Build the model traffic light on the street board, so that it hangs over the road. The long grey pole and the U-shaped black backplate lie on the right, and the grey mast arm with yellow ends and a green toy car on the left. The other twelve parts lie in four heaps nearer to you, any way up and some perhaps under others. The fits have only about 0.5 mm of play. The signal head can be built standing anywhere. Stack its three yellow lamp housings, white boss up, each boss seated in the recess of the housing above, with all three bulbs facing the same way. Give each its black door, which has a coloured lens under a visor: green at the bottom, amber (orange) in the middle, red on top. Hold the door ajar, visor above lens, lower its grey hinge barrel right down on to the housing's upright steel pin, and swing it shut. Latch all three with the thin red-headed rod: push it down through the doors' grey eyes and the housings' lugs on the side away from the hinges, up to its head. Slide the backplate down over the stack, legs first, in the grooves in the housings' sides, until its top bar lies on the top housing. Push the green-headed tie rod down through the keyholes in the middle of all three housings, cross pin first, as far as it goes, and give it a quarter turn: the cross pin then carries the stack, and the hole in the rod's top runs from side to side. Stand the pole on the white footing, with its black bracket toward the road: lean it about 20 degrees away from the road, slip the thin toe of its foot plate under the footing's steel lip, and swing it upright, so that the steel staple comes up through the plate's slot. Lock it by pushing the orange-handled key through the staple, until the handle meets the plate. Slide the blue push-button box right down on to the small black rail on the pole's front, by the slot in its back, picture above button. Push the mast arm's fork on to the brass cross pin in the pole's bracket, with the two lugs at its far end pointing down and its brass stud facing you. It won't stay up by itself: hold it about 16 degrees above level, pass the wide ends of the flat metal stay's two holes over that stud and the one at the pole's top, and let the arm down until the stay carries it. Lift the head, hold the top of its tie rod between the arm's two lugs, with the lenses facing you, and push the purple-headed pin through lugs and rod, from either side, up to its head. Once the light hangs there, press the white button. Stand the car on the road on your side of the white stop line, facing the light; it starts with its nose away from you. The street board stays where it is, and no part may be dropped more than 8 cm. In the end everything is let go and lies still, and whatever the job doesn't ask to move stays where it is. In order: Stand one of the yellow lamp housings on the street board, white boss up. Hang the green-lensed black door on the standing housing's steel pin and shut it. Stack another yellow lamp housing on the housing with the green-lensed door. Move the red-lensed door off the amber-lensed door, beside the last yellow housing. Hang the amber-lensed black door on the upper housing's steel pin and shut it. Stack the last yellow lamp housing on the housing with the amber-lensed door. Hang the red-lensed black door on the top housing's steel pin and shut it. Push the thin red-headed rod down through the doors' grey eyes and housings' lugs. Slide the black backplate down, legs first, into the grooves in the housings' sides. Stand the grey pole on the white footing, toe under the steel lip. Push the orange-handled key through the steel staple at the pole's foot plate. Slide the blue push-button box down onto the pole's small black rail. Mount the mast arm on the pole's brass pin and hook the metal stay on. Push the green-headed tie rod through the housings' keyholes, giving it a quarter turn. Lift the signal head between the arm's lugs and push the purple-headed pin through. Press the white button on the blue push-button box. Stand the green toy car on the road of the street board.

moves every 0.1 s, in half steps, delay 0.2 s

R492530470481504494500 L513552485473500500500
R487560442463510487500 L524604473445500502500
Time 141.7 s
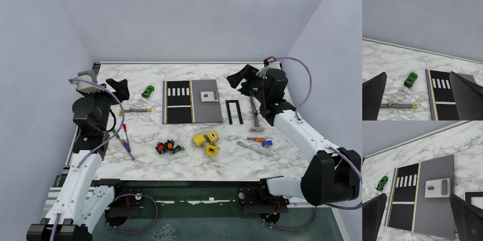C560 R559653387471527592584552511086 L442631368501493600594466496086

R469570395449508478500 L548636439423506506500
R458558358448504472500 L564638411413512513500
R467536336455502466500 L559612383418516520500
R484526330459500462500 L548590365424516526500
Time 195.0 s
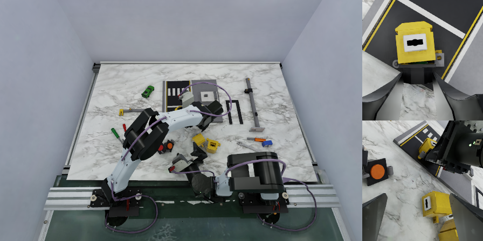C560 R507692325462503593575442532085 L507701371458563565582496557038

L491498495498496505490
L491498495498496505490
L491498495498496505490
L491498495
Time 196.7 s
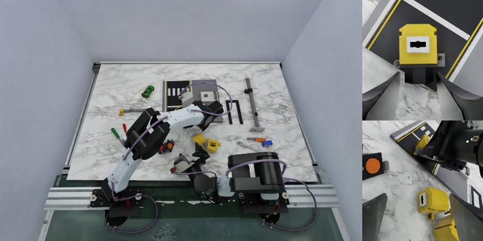C560 R513691324463503593571436530085 L505701370455563563581498559049

R654426492512522497500 L504488503
R638422509506528513500 L498468472494500505500
R621416515504532527500 L492450442488498512500
R612408525502538546500 L490418416479508517500
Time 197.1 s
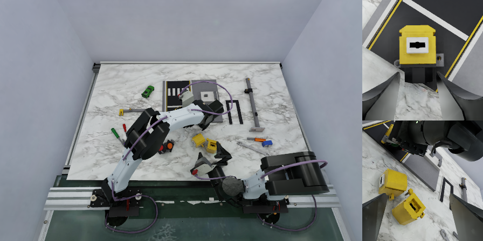C560 R535679322470497595572434521085 L505700370454563563581499559049

R616414533500542551500 L487396400472520516500
R629428546505548556500 L454392391456536519523
R635436548508550558500 L427386391443550516523
R629454551515552548500 L409400391432562520517
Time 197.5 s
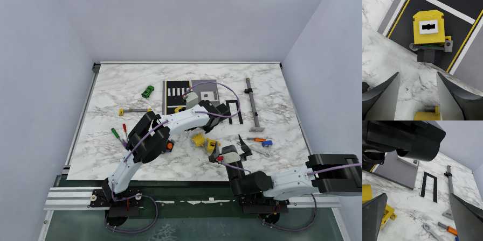C560 R551663327491490599592462504085 L506691358453564560584513552054

R617468552519550540500 L405430391423572524500
R596486556520544523500 L416462401420576528500
R575492559522536514500 L424486408418580529500
R547492575518526505500 L435492416421584525500
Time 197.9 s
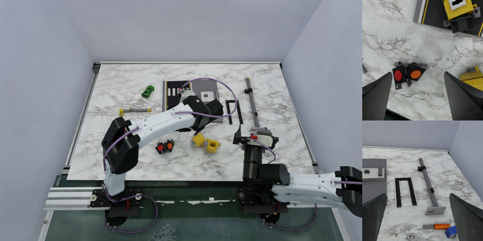C560 R574656335529486595594487469085 L494675345462576553593532519071

R526490590513520500500 L444490421422586518500
R509470591512514501500 L454486429426588512500
R495452587512510505500 L462488436427590506500
R487456560512500507500 L470492443432592502500
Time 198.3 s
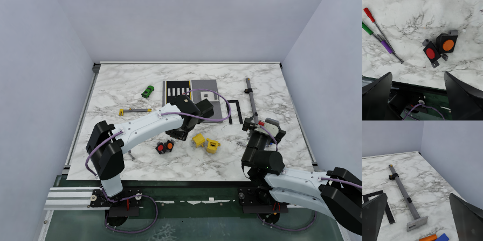C560 R585658347550483585584485448085 L486674335468587539585544471071

R486470536509494505500 L476496447433596499500
R485488519504492500500 L486498453437598493500
R486490513504492500500 L495498458439598489500
R487488511504492500500 L506500466443600483500
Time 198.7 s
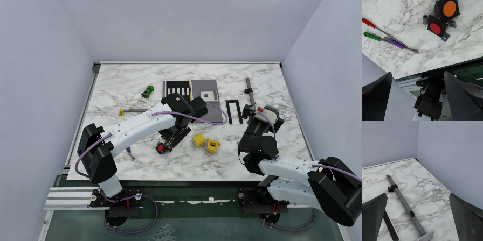C560 R585654353553481583583489445085 L483673329477594524561533428071

R487488511505492502500 L515502471444600481500
R489490510504494500500 L526504476448602474500
R493490508 L538502482451602468500
R497492504 L553504490455602462500
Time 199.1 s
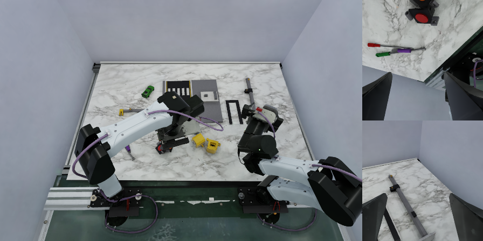C560 R583653353551480584584490447085 L483673326486599508523512403071

R499496503 L564506495457602457500
L579512502459602453500
L587516505460602450500
L601518511467602445500
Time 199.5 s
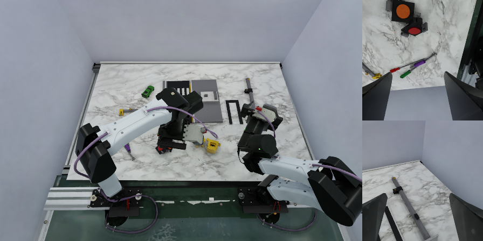C560 R583652354549479584585490448085 L488673327498600495477494403071

L610518516468600440500
L621528530474592437500
L633538544478586437500
L632556561485562445500
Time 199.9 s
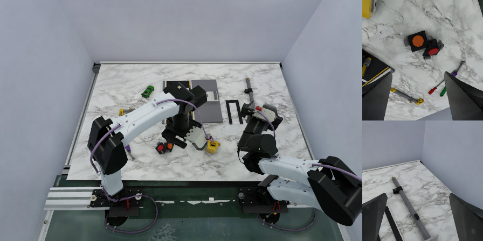C560 R583653354549479584585490448085 L501677332510598480435491424071

L631570572490544452500
L596572538488522466500
L563568502487510477500
L537536480487504482500
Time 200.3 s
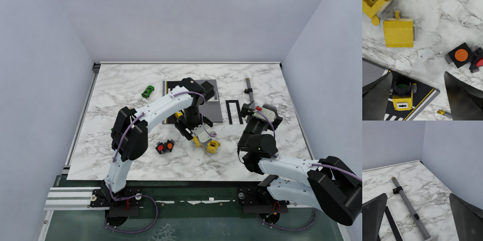C560 R583653354550479584585490448085 L516689343517595472417498444071

L528514475488502484500
L526502481488500484500
L525500479488500484500
L524498477488500484500
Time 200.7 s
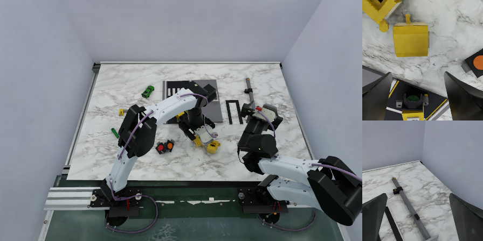C560 R583652354550479584585490448085 L517694343517594472417499444071

L524498477488500484500
L520498477487500486500
L517496481490500489500
L513494485493500490500
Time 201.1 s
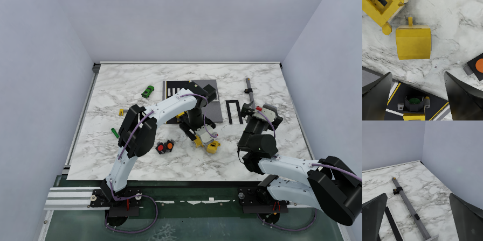C560 R583652354550479584585490448085 L518694342520593470417500444071

L508494489495502494500
L504492494
L502490499
L501490502
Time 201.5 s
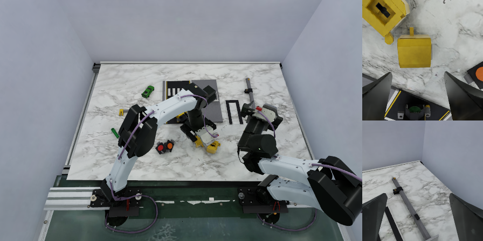C560 R583652354550479584585491448085 L520695340523591466417500444071

L499490503
L499492503
L499492503
L499492503
L499492503
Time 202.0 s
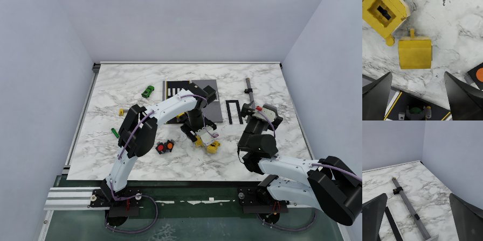C560 R583652354550479584585491448085 L520695340524591465417500445071

L499494503
hold
hold
hold
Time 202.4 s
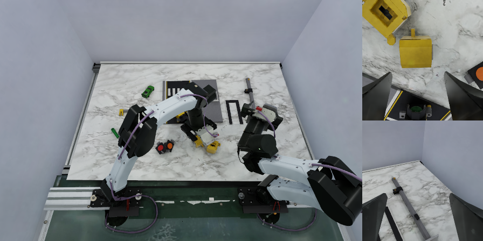C560 R583652354550479584585491448085 L520694340524591466417501445071

hold
L507524492
L517550481501498497500
L522564476
L522570476
L521546492503494496500
L514530502503494496500
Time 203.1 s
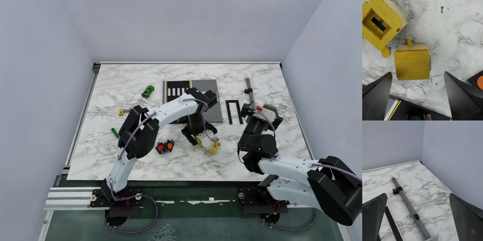C560 R583652354550479584585491448085 L522700336523591465415500447071

L506520504500494500500
L503518501498494501500
L499518498498494501500
L499518498498494501500
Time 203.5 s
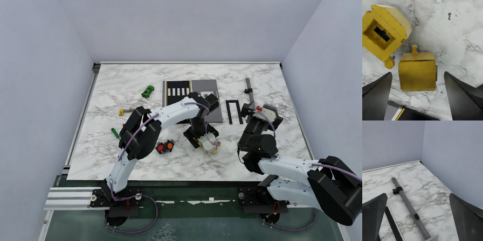C560 R583652354550479584585491448085 L523702337525591466416503447071

L496516497497494504460
L498510496496496502460
L499506498498498501460
L499506498498500501460
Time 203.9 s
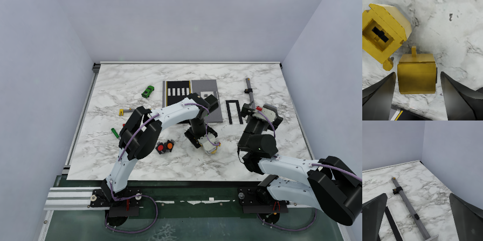C560 R583652354550479584585491448085 L523703337525591467417503444050

L499506498498500501460
L499506498498500501460
L499482498
L499458498
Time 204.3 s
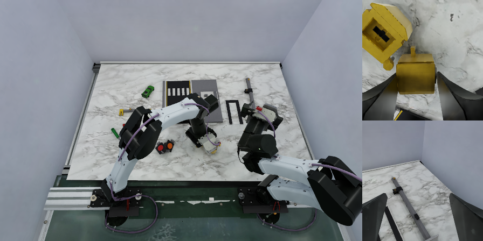C560 R583652354550479584585491448085 L523703337525591467417503444050

L499432498
L500408500
L499424498
L492450493
L488472490
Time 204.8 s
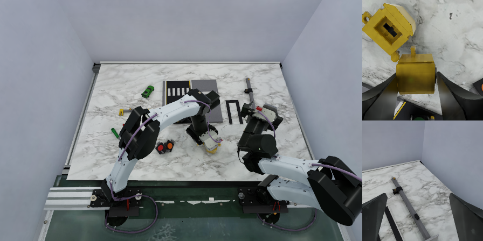C560 R583652354550479584585491448085 L525695338526591468417503444050

L492476493
L496476497
L499476498
L500476500
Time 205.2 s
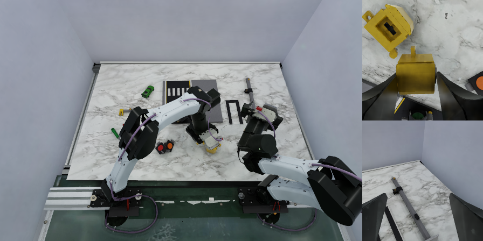C560 R583652354550479584585491448085 L523694337524591466417501444050

L503478501
L503482501
L503486501
L504490503
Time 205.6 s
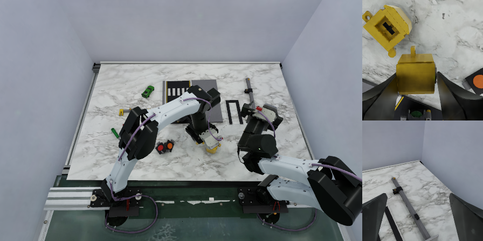C560 R583652354550479584585491448085 L523693336524591466417500444050

L504496503
hold
hold
L500504500
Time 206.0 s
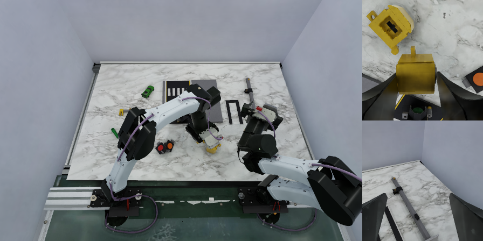C560 R583652354550479584585491448085 L523691337525591467417502444050

L500504500
L500504500
L500504500
L500504500
L500504500
L500504500
L482484500490484507490
L463464498481468511490
L446458504468438516490
L433462513460414517490
L420472519454402520490
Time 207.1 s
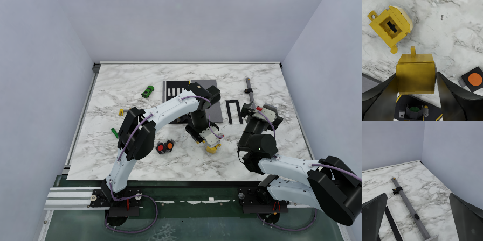C560 R583652354550479584585491448085 L522687336526590464423497437050

L419474517453400518490
R460506504497482495490 L419480508451404517490
R418512511494462487490 L421488503446406517490
R360532510487434482493 L425494505445408515490
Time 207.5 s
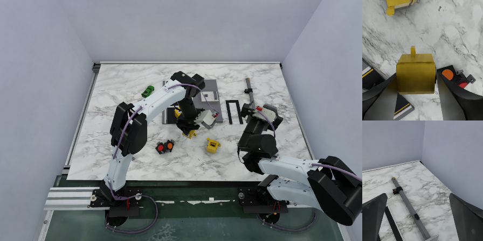C560 R583652354550479584585491448083 L510684342538585462461478411050

R314548510481412478500 L426496507444408514490
R295562500474402484500 L427500509444410512490
R293568491469400491500 L430500512444410509490
R297562481462400500500 L433504517445410507490
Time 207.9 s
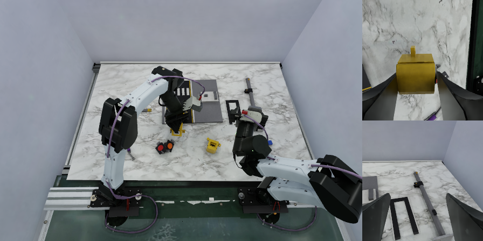C560 R562658355518484597595478479075 L497684345549579462505454411050

R298558474457402508500 L433506517444410505490
R305558466450404511500 L432510520444412503490
R309560459444406514500 L433512522442412499490
R314568455437412513500 L433518522443414497490
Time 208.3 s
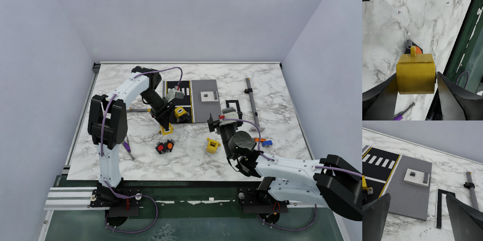C560 R535665353474500597594478525075 L485686349561572467542435437050

R318572451430414512500 L431522522440416496490
R327572451425422510500 L434528519443422492490
R336566451420426510500 L435532518446428490490
R346564457419434508500 L446540508454446491490
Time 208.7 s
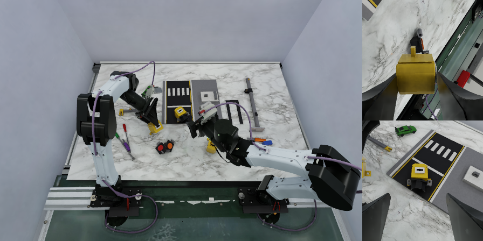C560 R509673350439525575576494564075 L472688354573565479561424477050

R354564460417440507500 L456544501461460492490
R367556469425450505500 L479536497472478493490
R381548475433458504500 L494528492479488493490
R408528494456472506500 L503520492486494494490
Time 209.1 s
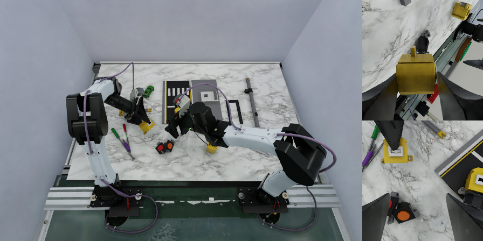C560 R486683349422546542556523580075 L463691356578561487562421503050

R427512509474484506500 L505518491486494494490
R459500507486492507500 L503518492487494495490
R477490502492496506500 L502518490487496495490
R491488495496498506500 L500516491489496496490
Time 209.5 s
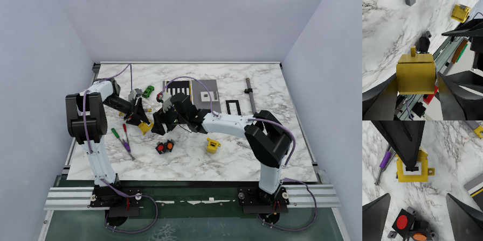C560 R473688350418551525547536580075 L463692356579560488561421505050

R494486496496498506500 L500512496492498497490
R493486499498498505500 L499504498
R493486499498498505500
R493486499
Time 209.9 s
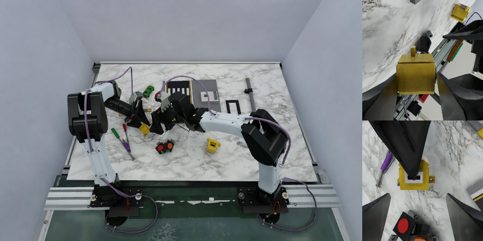C560 R473688350418552524547538580075 L463694355580558486559420510050

R494488501 L498496501
R496492500
R496494502
R498496501
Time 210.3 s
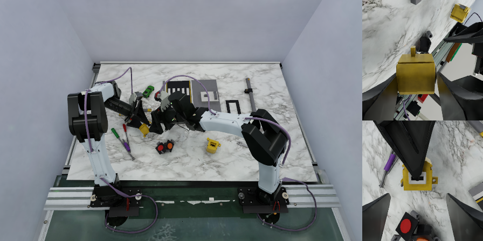C560 R472687350417551523546539580075 L463694355580558486559420511050

R498496501
hold
hold
hold
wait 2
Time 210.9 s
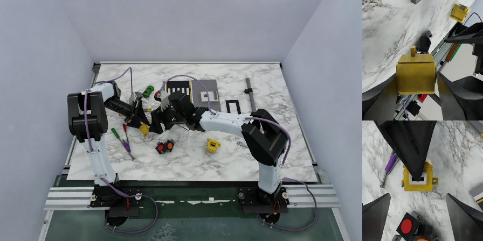C560 R472687350417551523546539580075 L463694354580558486559420511050

hold
hold
hold
hold
